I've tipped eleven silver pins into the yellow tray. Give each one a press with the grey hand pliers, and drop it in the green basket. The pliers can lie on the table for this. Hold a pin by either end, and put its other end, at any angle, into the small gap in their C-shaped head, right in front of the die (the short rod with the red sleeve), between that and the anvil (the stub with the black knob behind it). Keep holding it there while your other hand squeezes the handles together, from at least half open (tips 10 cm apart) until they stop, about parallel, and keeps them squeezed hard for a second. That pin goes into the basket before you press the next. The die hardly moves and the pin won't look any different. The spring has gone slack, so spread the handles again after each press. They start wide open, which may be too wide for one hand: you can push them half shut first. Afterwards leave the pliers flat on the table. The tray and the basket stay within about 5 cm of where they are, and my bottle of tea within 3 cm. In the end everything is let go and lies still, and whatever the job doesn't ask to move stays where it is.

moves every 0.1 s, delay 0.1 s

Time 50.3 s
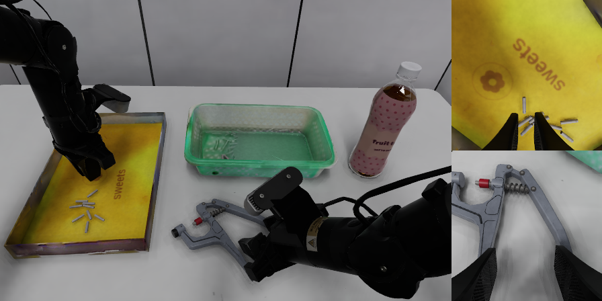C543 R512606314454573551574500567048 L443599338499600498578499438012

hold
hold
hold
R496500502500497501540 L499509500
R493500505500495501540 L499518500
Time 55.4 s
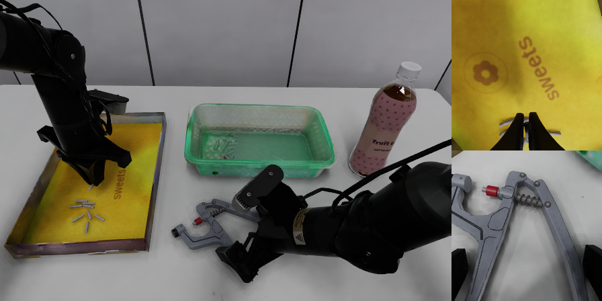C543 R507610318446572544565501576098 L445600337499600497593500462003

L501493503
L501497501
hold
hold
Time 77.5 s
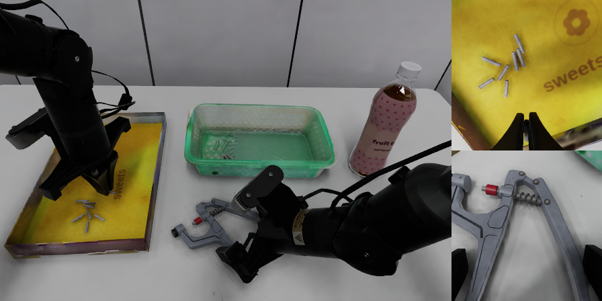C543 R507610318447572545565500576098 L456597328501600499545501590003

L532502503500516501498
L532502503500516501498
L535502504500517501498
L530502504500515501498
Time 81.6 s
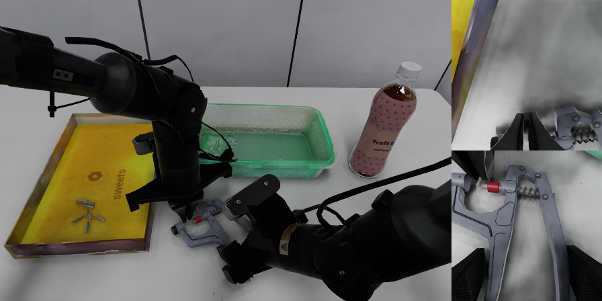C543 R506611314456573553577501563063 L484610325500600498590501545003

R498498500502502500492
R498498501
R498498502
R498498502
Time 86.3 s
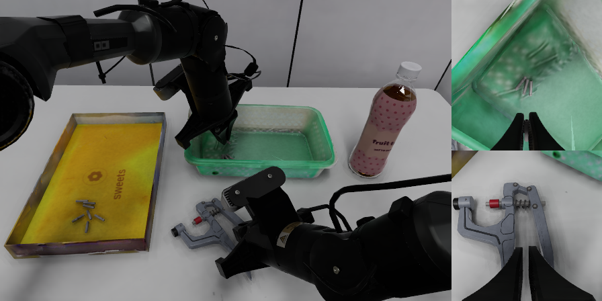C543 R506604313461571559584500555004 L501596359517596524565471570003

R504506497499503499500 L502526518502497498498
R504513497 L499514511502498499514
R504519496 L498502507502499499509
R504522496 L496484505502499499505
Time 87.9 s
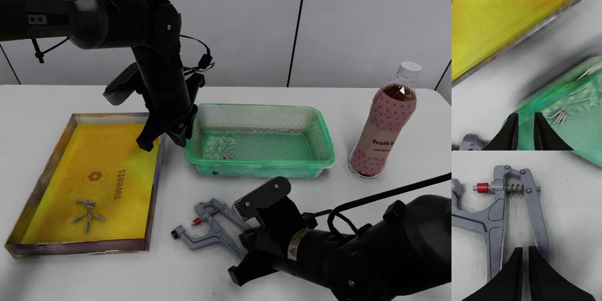C543 R509609315456570555578500563014 L479591352509598518546480587012

R510505501498494499513 L467496488497491500500
R508505498498496498515 L465496487497490500500
R506505497498498498514 L463496484497489500500
R505504497498500498508 L467496486497490500500
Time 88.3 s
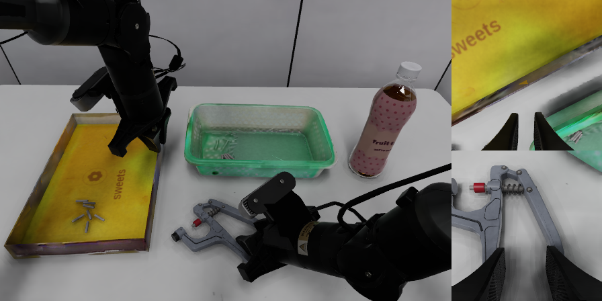C543 R510609316452570553574500567040 L468591347505599514537485592012

R505505497498500498516 L466496486497490500500
R505505497498500498516 L463496484496489500500
R505505497498501498508 L467496485496490500500
R503504497 L466497483496489500500
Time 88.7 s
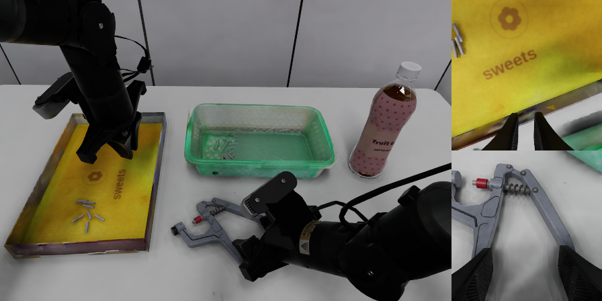C543 R511610316453571552574500567056 L456590343503599511527489596012

R502503497 L464497481495489500500
L468498482496490499500
R500500500500500500493 L466499482495489500500
R500500501500500500493 L467501481494489500500
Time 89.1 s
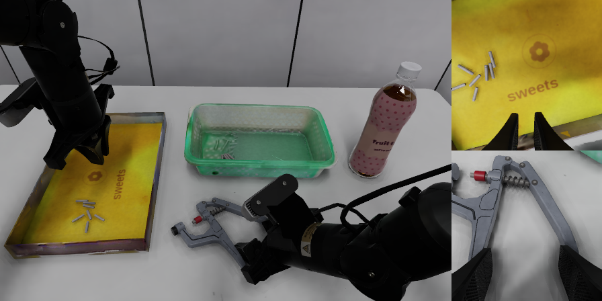C543 R512610315454572552575500567053 L446590338501600508517492598012

R500500500500500500495 L471501482495490500500
R499496500 L477507484495490500500
R499494500 L484511487495491500500
R500493501 L488512490495491500500
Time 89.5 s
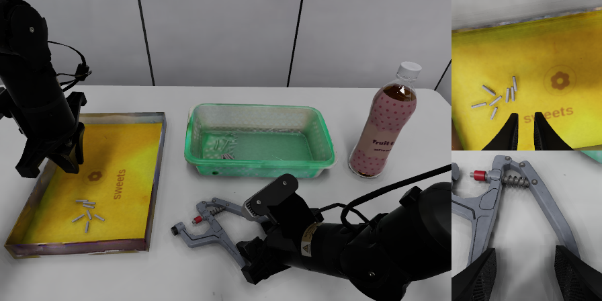C543 R512610315454572551575500567049 L438592334499600503507497600012

R499493501 L491512492496492499500
R499495501 L493510494497495499500
R499494501 L496510495498497499500
R499494502 L498510497498497499500
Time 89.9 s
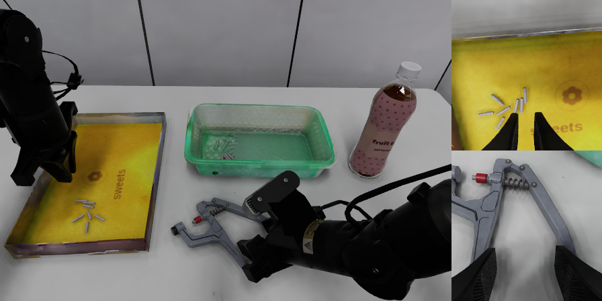C543 R512609315454573551575500567049 L436594333499600500502500600012

R499493502 L498511497
R498493502 L498512497
R498492502 L498512497
R498493502 L499510497
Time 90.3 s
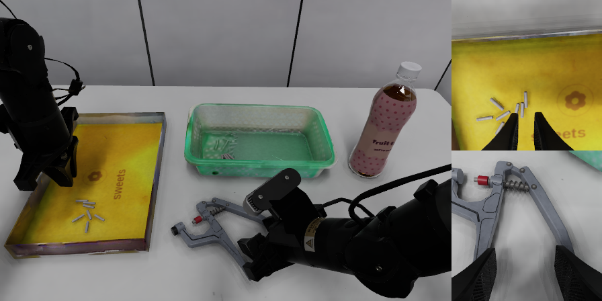C543 R512607314454573551575500567049 L436597333499600499501501600012

R498495503 L499507497
R497496503 L499504497
R497497503 L499503497
R497496503 L499503497
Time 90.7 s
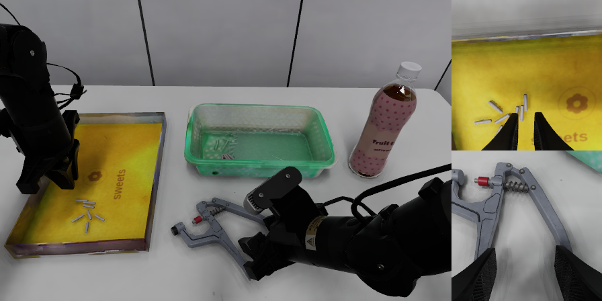C543 R512607314454573551575500567049 L436598332499600499501501600012

R497496503 L499502498
R497497503 L499502499
R498497503
R499498502
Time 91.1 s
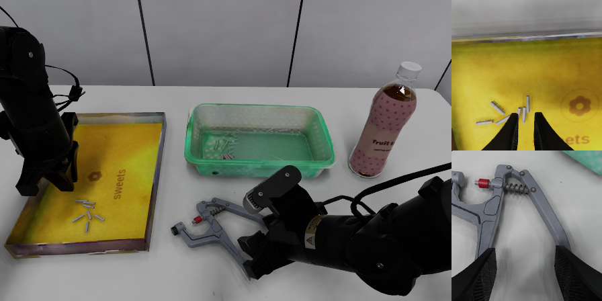C543 R512606315454573551575500567049 L435599332500600499499501600012

hold
hold
hold
R496500502500498501540 L499509500
R494500504500496501540 L499518501
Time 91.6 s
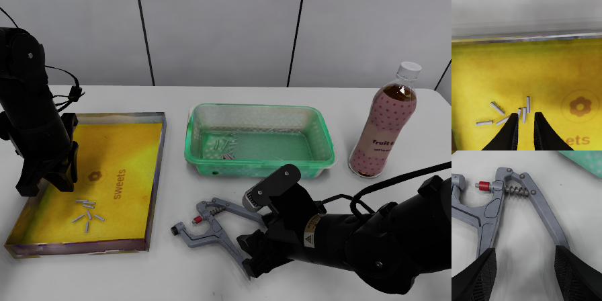C543 R511606315454572551574500567062 L435600332500600499499501600012

R492500505500494500536 L499522501
R492503505500493499517 L499521501
R496506502499495499506 L499513501
R496507502498495499500 L500509501
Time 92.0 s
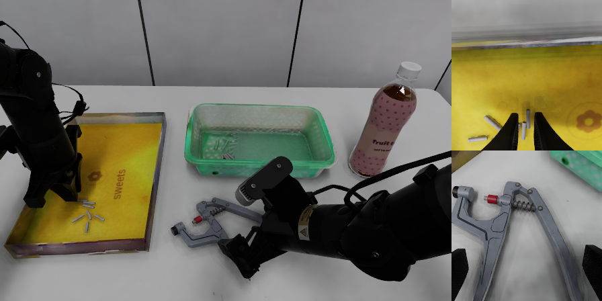C543 R508604317449571549569500572098 L435607332500600498499502600012

R495506503498495499500 L500507501
R497509503498496499500 L500507501
R499512501 L500506501
R502514499 L500505500
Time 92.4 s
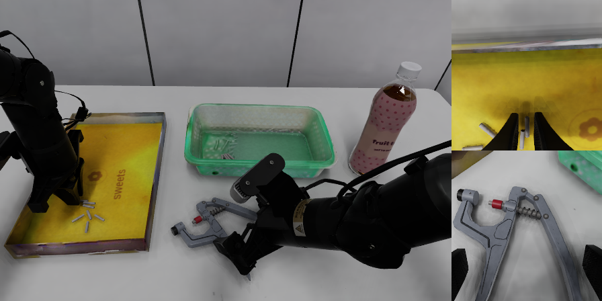C543 R507606318447571546566500575098 L435609332500600498499502600012

R501513499 L500505500
R500512501 L500503500
R500512501
R501509501
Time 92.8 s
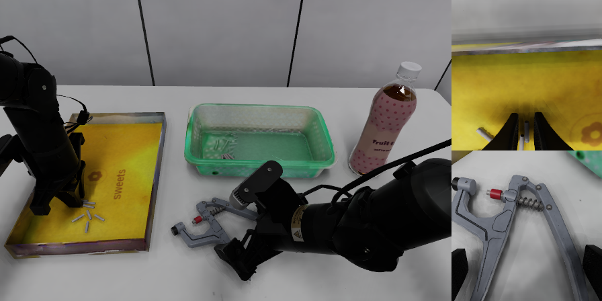C543 R507609318448572545566501575098 L435610332500600499499501600012

R501505501
R501504501
R502503501
R502503501
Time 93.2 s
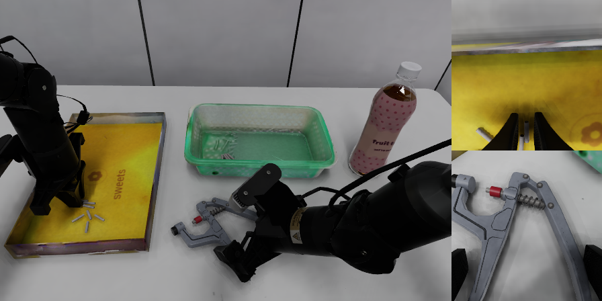C543 R507610318448572545566501575098 L435610332500600499499501600012

R502503500
R501503500
R501503499
R501502499
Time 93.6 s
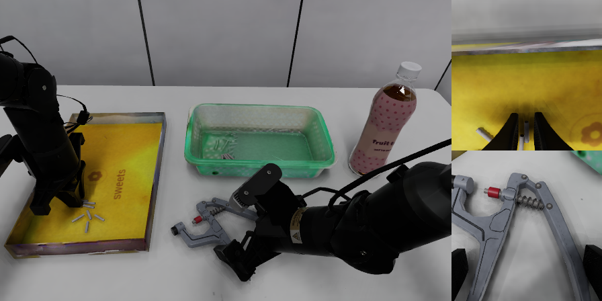C543 R507610318447572545566501575098 L435610332500600499499501600012

R501501499
R501501499
R501501499
R501501499
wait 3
L500500500500499500489
L500500500500499500489
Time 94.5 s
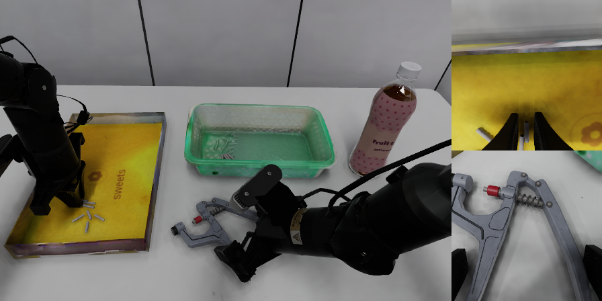C543 R507610318447572545566501575098 L435610332500600499499501600003

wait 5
L500494500
L500487500
L504479500500508500499
L507472500501516500499
L510468500501523500499
